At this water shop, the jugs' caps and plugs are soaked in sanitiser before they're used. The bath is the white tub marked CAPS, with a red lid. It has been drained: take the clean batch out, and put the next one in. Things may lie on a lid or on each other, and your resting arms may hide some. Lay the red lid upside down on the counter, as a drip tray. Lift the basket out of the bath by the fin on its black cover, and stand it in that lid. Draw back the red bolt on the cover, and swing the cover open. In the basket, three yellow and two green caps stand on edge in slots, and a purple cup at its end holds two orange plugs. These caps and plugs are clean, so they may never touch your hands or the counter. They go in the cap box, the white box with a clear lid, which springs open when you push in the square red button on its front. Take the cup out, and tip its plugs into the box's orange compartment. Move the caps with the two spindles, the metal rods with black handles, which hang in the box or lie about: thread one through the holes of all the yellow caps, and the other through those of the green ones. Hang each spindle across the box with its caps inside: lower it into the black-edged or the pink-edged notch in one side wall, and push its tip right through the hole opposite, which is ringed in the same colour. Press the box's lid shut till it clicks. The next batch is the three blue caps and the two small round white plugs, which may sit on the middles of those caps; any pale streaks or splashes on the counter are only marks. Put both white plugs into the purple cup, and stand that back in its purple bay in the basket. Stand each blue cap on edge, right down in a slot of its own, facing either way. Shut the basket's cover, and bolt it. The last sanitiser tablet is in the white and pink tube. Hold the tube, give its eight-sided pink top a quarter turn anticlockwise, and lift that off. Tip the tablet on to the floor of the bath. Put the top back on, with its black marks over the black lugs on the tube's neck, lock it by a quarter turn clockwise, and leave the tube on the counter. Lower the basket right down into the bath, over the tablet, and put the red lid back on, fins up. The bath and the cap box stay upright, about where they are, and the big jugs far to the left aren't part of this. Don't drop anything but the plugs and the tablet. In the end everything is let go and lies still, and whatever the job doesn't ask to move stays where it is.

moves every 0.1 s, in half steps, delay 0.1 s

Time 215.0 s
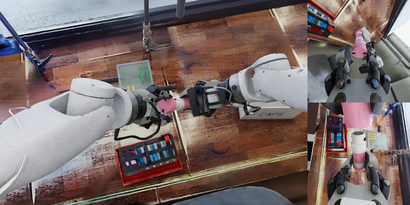C568 R519678318422562498478475594033e603589269 L509661311558574533520447582041e421586234

L504500501
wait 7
L504504503
L505506505498500500490
L506510503
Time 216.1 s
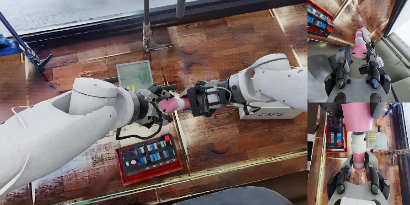C568 R519678318422562498478475594033e603589269 L510661312558574533520447582041e422587235

L506510503
L510512504
L510512504
L508512503
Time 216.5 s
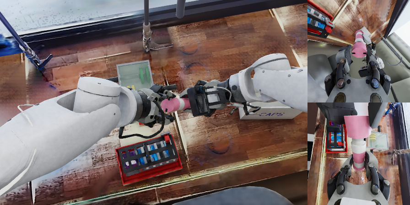C568 R519678318422562498478475594033e603589269 L511663313559574533521448583041e424587237

L508510503
L508510503
L507510505
L506508503
